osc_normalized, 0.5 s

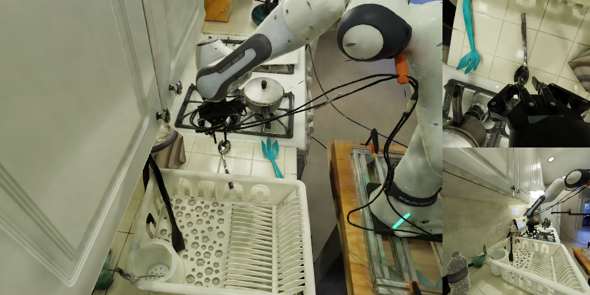R 556 -180 46, -14 21 -97, 95 30 -8, 29. Camera 447 557 852, 9 -65 -75, -99 -14 0

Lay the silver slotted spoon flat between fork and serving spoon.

[-0.381, 0.090, 0.370, -0.133, -0.106, 0.123, 0.19]
